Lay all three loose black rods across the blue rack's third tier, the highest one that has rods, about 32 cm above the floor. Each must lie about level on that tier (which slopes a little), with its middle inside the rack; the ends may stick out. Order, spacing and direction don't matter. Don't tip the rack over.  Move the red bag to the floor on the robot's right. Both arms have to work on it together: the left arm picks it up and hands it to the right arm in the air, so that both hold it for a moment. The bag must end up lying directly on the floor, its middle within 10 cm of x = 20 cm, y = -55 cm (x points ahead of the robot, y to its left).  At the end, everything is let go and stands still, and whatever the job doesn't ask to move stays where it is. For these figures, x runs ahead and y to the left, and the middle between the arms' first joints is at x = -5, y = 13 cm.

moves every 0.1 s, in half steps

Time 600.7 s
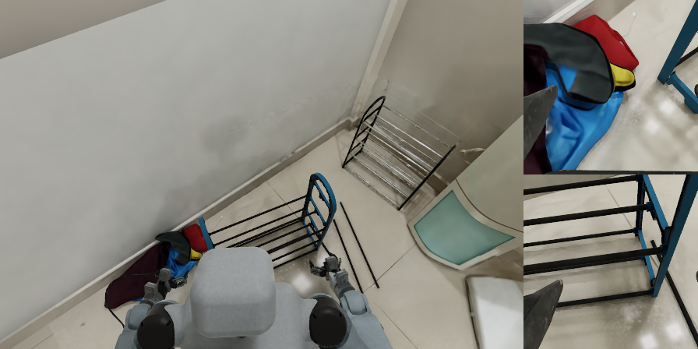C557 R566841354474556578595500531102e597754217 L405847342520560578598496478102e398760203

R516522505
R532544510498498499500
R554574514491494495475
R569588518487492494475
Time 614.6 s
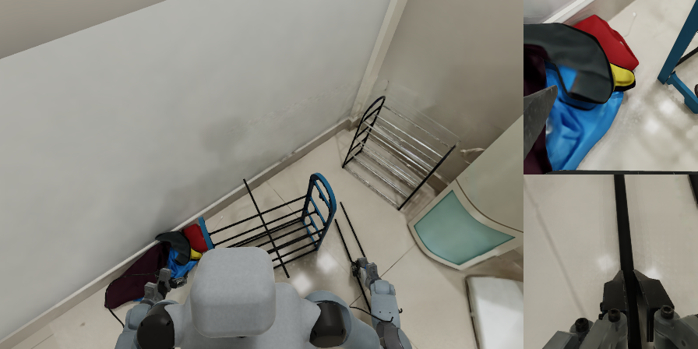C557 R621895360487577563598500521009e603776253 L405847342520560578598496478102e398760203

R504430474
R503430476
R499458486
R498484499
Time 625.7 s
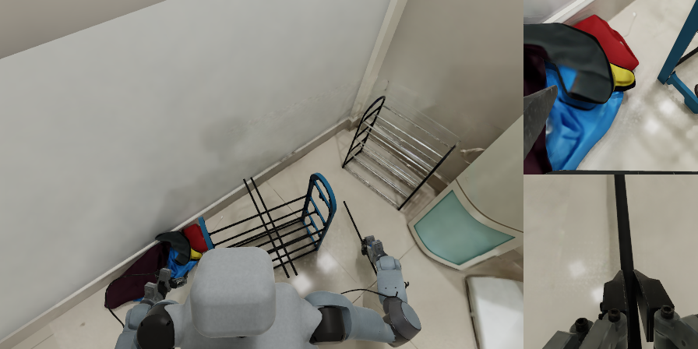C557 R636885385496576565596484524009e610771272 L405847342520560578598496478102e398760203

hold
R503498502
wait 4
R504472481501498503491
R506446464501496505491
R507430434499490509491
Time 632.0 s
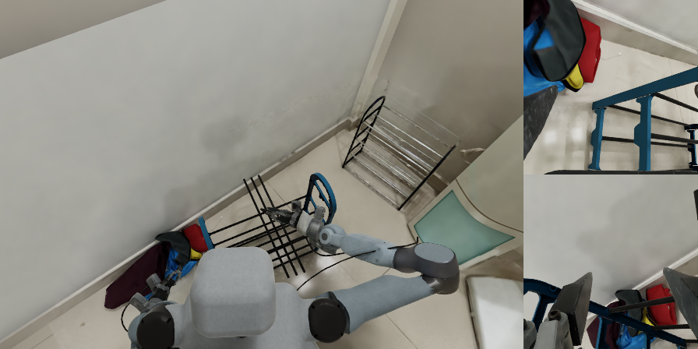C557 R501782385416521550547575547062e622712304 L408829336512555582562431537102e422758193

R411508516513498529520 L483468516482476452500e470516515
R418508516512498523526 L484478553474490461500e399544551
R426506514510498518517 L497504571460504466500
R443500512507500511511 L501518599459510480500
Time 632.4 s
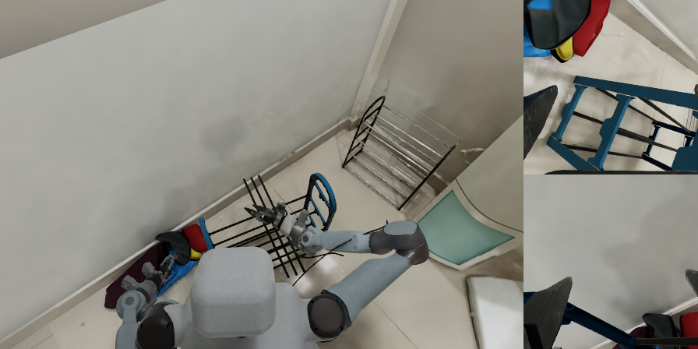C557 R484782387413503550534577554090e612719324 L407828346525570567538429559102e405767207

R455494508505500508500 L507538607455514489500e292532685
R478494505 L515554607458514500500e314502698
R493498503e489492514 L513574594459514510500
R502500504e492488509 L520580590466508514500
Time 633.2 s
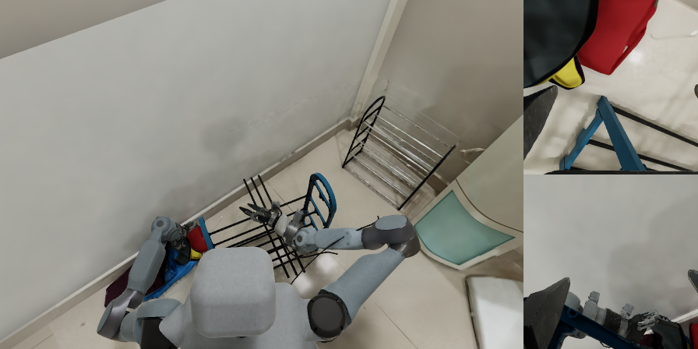C557 R480782388413500550532577555092e608720329 L413856380515596523552472581102e380784275

L519588570480498525500e556514632
L510582553484498523500
L512576542486498519500
L502566527489498514500
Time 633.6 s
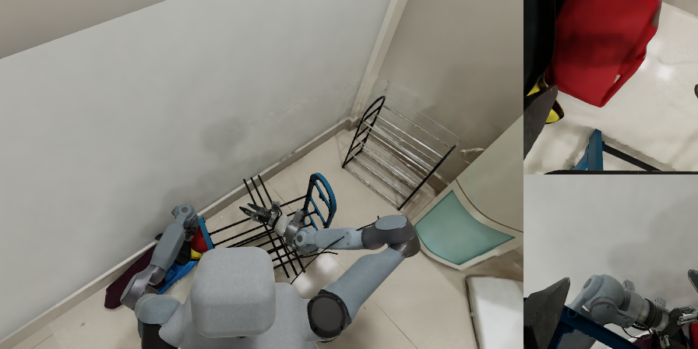C557 R480782388413500550532577555092e608720329 L417874393497599512554492584102e393787298

L501556517493500508500
L494532506
L497510498
L499500502
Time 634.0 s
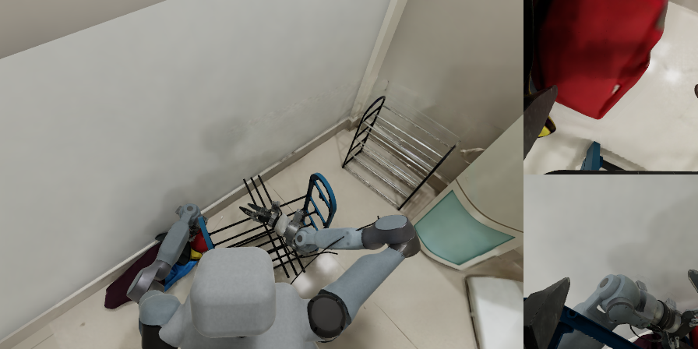C557 R480782388413500550532577555092e608720329 L417880394495599509554495584102e397788302

hold
L498516503501500503500
L497534505
L499546502498498503500
L495548501499498506500
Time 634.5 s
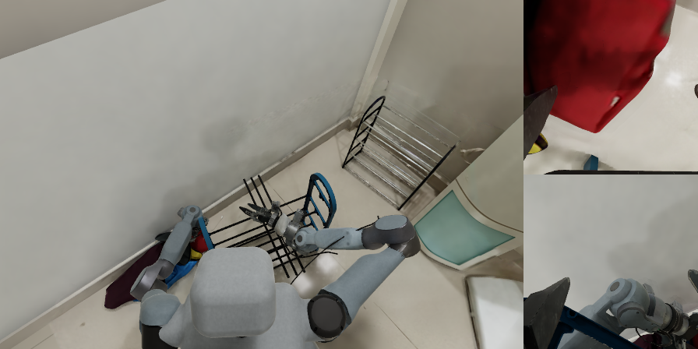C557 R480782388413500550532577555092e608720329 L417887396493599510554496584102e400788304

L497546501
L498544496
L497532498
L498524499
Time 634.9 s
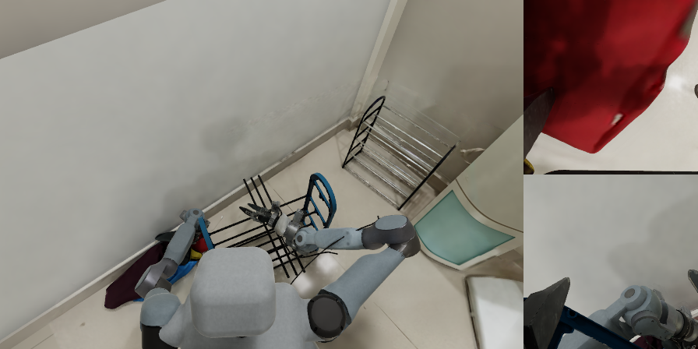C557 R480782388413500550532577555092e608720329 L416894396492599510554496584102e403789305

L498512499
L498504499
hold
hold
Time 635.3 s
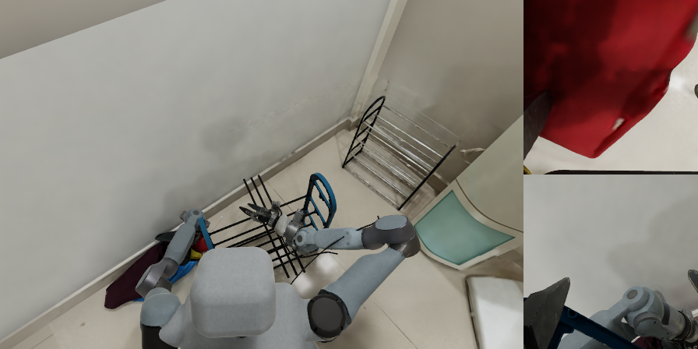C557 R480782388413500550532577555092e608720329 L416895396491599509554497584102e403789306

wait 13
L506504501501502498500
L511506505
L514504504502502497500
L516500508504502493500
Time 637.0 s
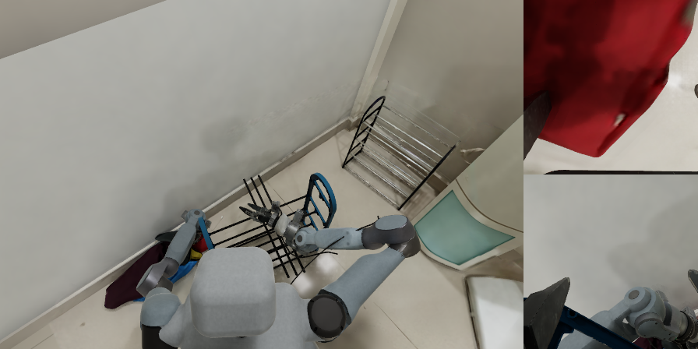C557 R480782388413500550532577555092e608720329 L419896397494599511555494583102e404789306

L517498506504502493500
L514498504503502495500
L509500501
hold
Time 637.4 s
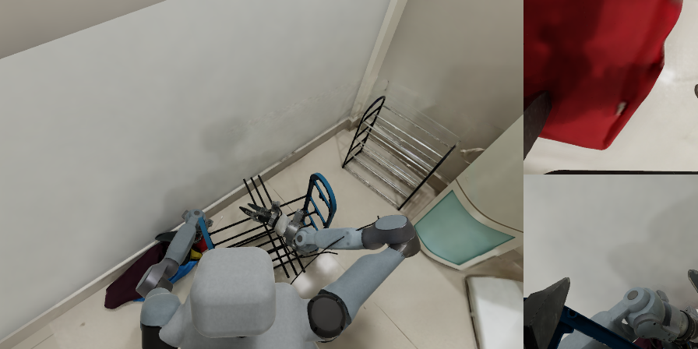C557 R480782388413500550532577555092e608720329 L421895398497599513556491582102e403789305

hold
hold
hold
hold
hold
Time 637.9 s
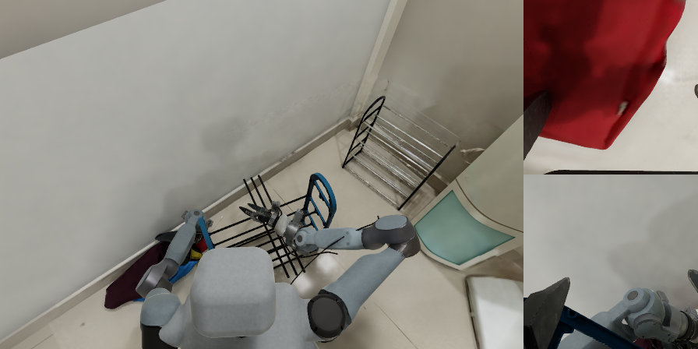C557 R480782388413500550532577555092e608720329 L421896398497599513556491582102e403789305

hold
hold
hold
L510498506503502495500
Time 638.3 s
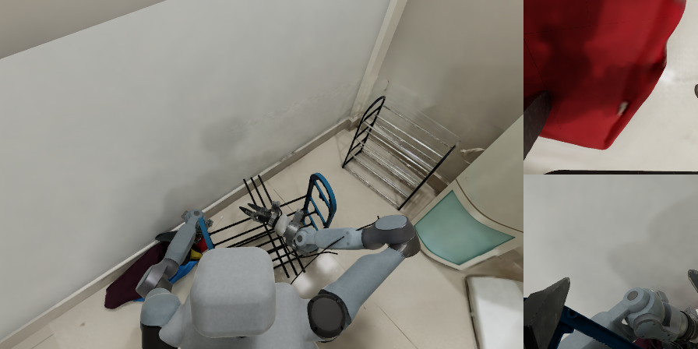C557 R480782388413500550532577555092e608720329 L422896398498599514556490582102e403789305

L519494514508504491500
L526492518509504489500
L531492519510506487500
L529494518509506489500
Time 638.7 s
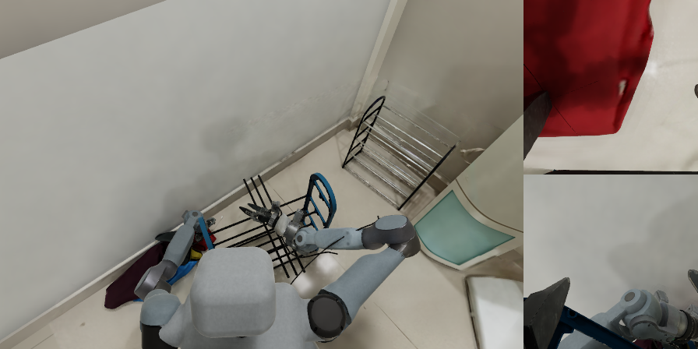C557 R480782388413500550532577555092e608720329 L427894402506598520558480579102e402790303

L521496512508504491500
L510478506505502496500
L497460498
L489448495493486503500
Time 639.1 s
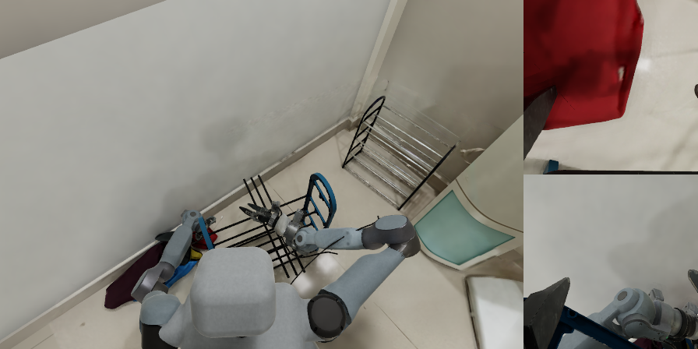C557 R480782388413500550532577555092e608720329 L427889402508597521557478580102e400789302

L483450490490472505500
L486460492487468506500
L487472490484468507500
L484478492487470506500
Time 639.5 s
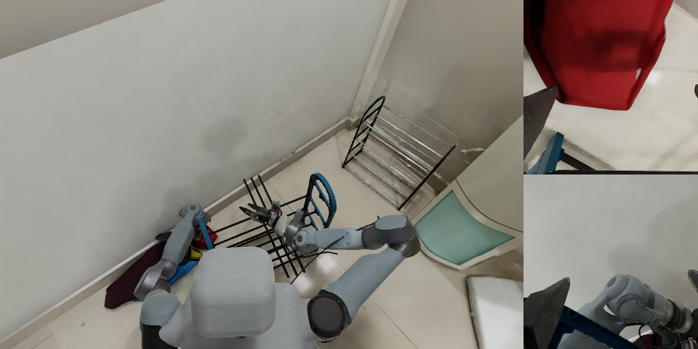C557 R480782388413500550532577555092e608720329 L423882398499599511537490592102e402790304

L480484490489474507500
L478490487491480506500
L479492488493486503500
L485494493497492501500
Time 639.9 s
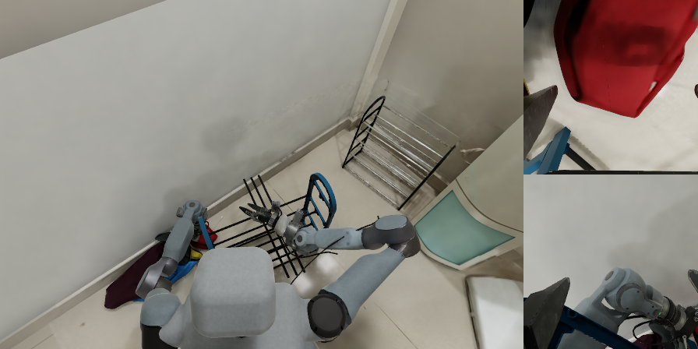C557 R480782388413500550532577555092e608720329 L419880396495600505525497597102e403789305

L496496500
hold
hold
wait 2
L498526499501504503500
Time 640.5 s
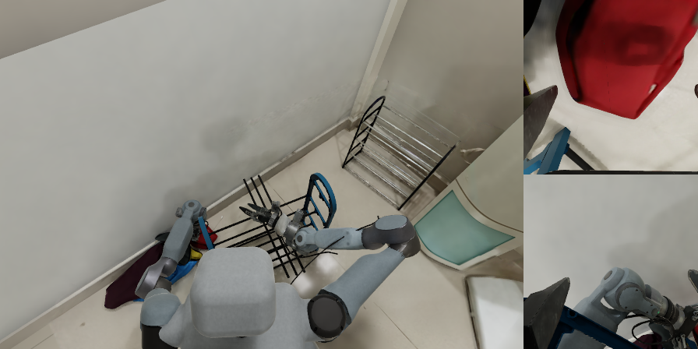C557 R480782388413500550532577555092e608720329 L418881396494600505525496597102e403789305

L494552499501508505500
L492572493499510506500
L491578495500508504500
L491572499
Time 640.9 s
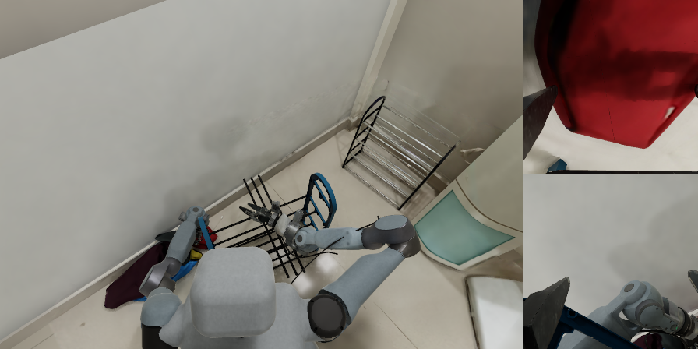C557 R480782388413500550532577555092e608720329 L418894396492599507531496595102e407790306

L489564498
L490548501
L491536499
L496518500499500502495
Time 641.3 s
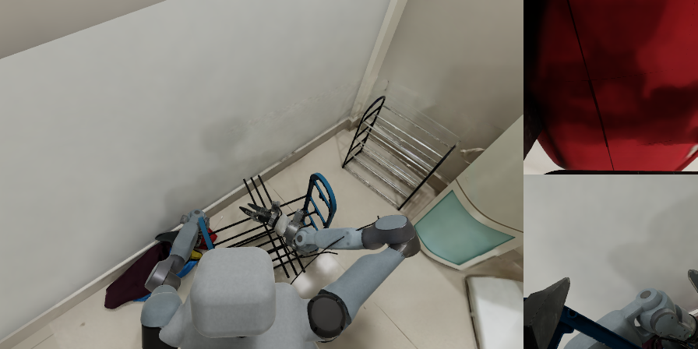C557 R480782388413500550532577555092e608720329 L417903396492599507531496595101e410790310

L497506498499500502495
L497502501499500502490
L497500501499500502490
L497500501500500500490
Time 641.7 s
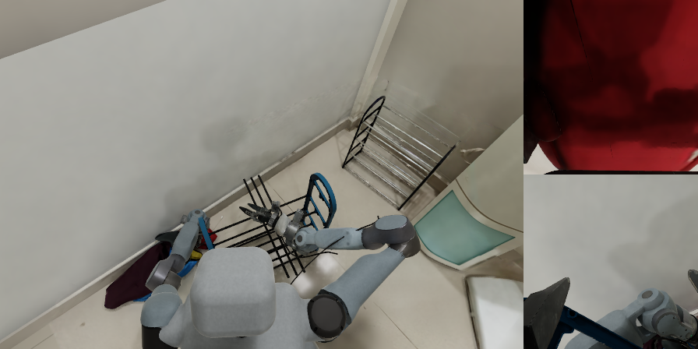C557 R480782388413500550532577555092e608720329 L416904396491599506530497595097e411790310

L498500499500500500490
L498502499500500500490
L499502497500500500495
L499502497500500500495
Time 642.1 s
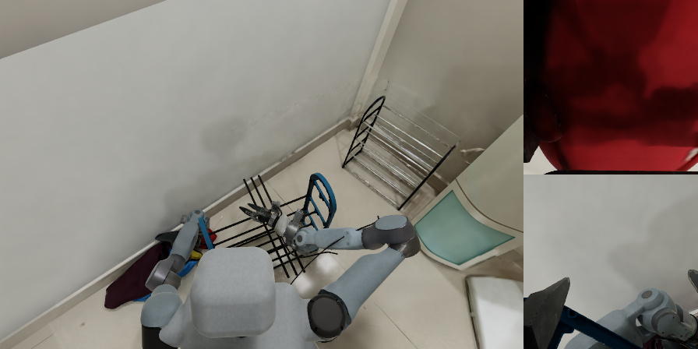C557 R480782388413500550532577555092e608720329 L416904397491599507531496595096e410790310

L503486499500500500495
L505468503500500500505
L509440512504500498500
L512422519509500496500
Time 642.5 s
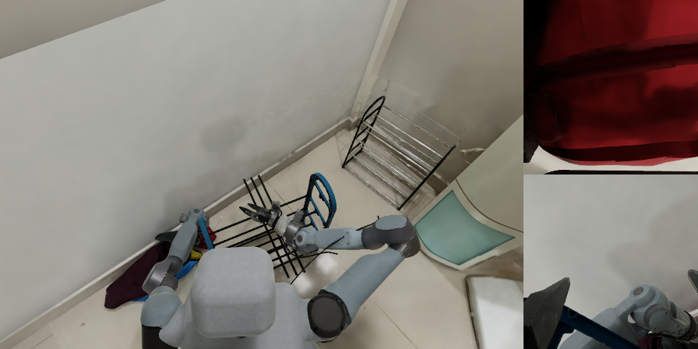C557 R480782388413500550532577555092e608720329 L417896396491599506530496595096e407790307

L510412518508502498500
L512408512505502499500
L511414513507500497500
L507424511
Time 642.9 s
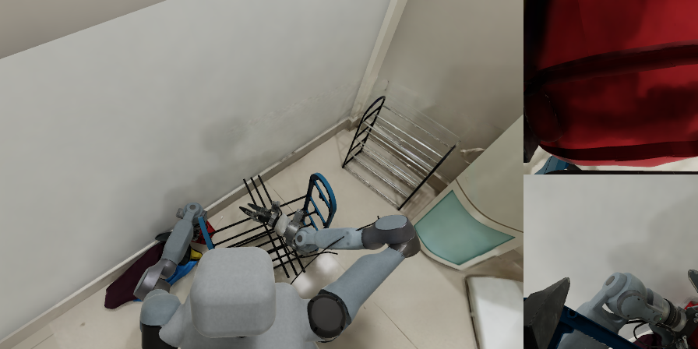C557 R480782388413500550532577555092e608720329 L417880397492599509530494595096e402789303

L505456508
L505482510
L504494505
L502494504
L502496504
L501496505
L501496505
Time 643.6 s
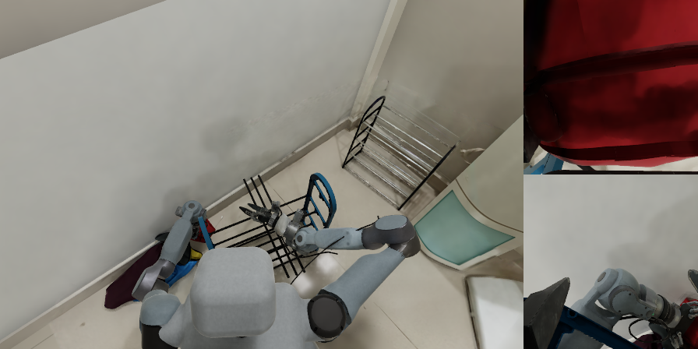C557 R480782388413500550532577555092e608720329 L418877397493599510530493595096e401789303

L502496504
hold
hold
hold
L509470501503500495500
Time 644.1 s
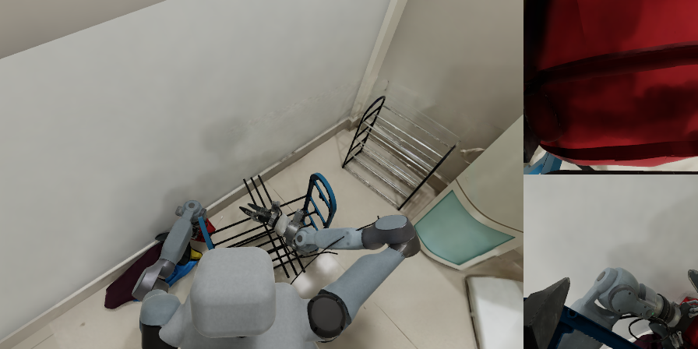C557 R480782388413500550532577555092e608720329 L419875397493599510530492595096e400789302

L518438501505502489500
L542416507514502473500
L568410511522504460500
L580410511524506456500e460496450
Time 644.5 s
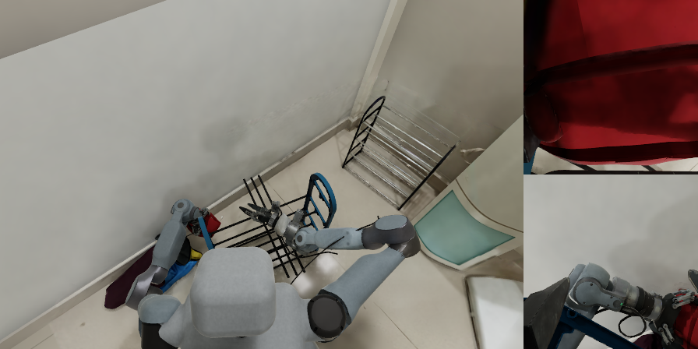C557 R480782388413500550532577555092e608720329 L430859399517596521528475593096e395789296

L585410514525508455500e465494458
L577410523522512467500
L572410527519516476500
L566398538519522488500
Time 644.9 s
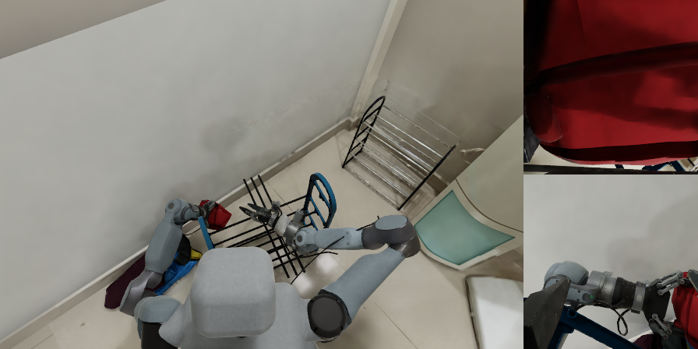C557 R480782388413500550532577555092e608720329 L447840404540586531529456585096e392788294

L553392544519524500500e486472550
L547384542525526506500e475462553
L539382536528526512500
L532380520530526511500
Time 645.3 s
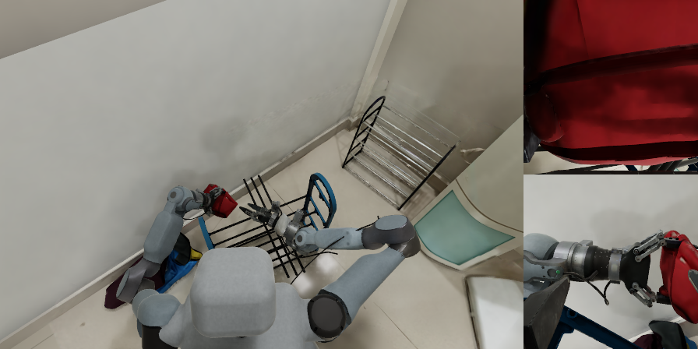C557 R480782388413500550532577555092e608720329 L456817411543582538546444569096e388782303

L525378508533526511500
L503392490530520516500e446452507
L493400481526516518500e437442504
L491418476519514519500
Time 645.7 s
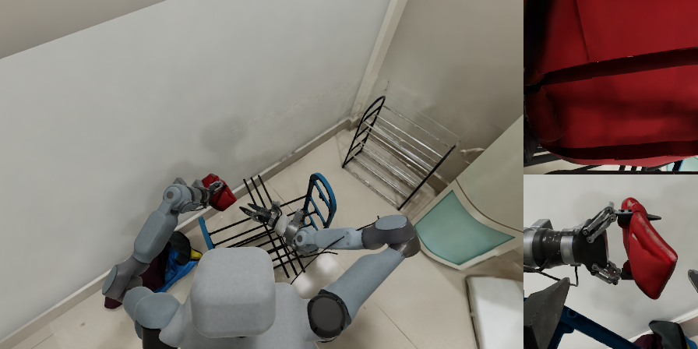C557 R480782388413500550532577555092e608720329 L456796409540579548561439551096e380773304

L496430476514510516500
L500444484508506510500e468456514
L507454492504504505500e470450519
L503476499
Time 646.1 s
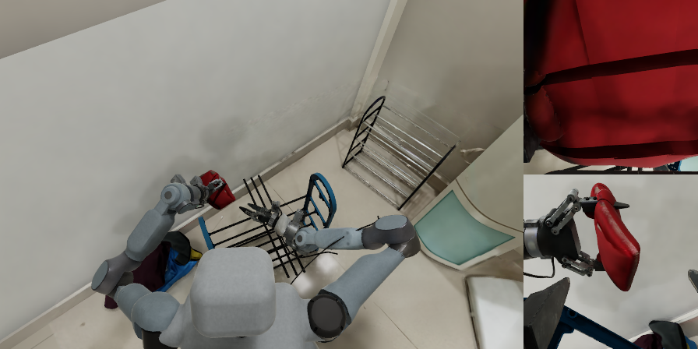C557 R480782388413500550532577555092e608720329 L456785407537578550566440545096e375766307

L503492499
L498502499
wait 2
R479498511
R459496522
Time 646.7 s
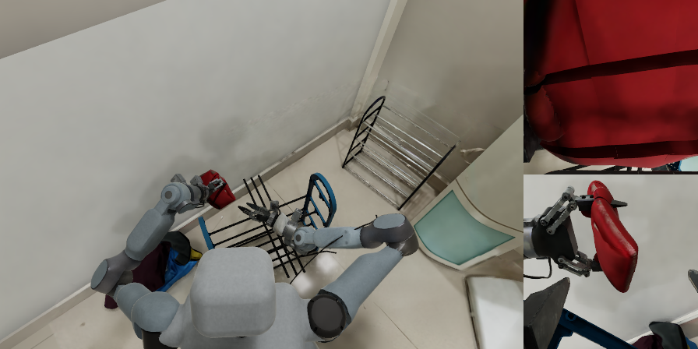C557 R477781390413500550532577555092e606721331 L456785406537579550566440545096e374765307

R439496531
R432498538
R431498540
R435500542
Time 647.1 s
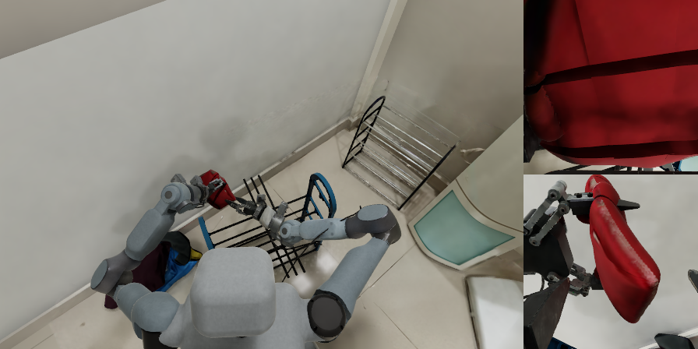C557 R463781397413500550532577555092e596723340 L456785406537578550566440545096e374765307

R442502537
R451502531
R464502525
R471502520
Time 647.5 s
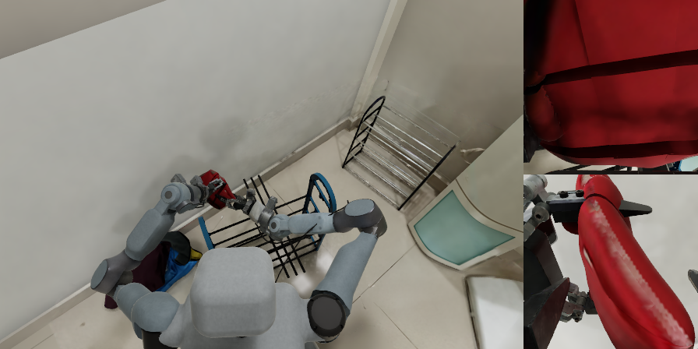C557 R454781403413500550532577555092e588725346 L456785406537578550566440545096e374765307

R486502512501500498460
R497502505500500500460e491494506
R502502501500500500460
R500500500501500498460
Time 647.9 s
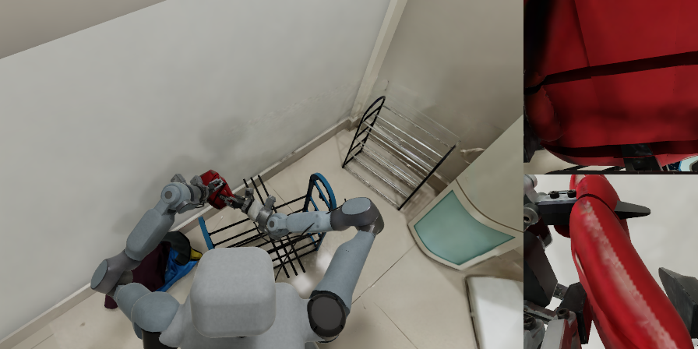C557 R453781404413500550532577555045e586725347 L456785406537578550566440545096e374765307

R500498500500500500460
R498498499500500500461
R498498499500500500466
R499498497500500500466
